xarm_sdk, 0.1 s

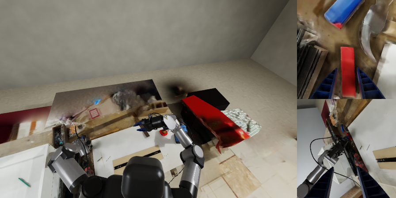R 456 72 347, 0 84 -54, -16 -54 -83, 44. L 376 555 2, 27 30 -91, 74 -68 0, 36. Camera -51 -37 1229, 69 3 -73, 8 -100 3
right.set_servo_cartesian([455.6, 71.5, 346.8, -123.3, 7.8, -4.9])
right.set_gripper_position(369)
left.set_servo_cartesian([375.8, 555.3, 2.0, -180.0, -23.9, 47.4])
left.set_gripper_position(299)

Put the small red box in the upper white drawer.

right.set_servo_cartesian([455.5, 71.6, 346.6, -123.3, 7.8, -4.9])
right.set_gripper_position(377)
left.set_servo_cartesian([377.5, 556.8, -2.2, -180.2, -24.2, 47.5])
left.set_gripper_position(310)
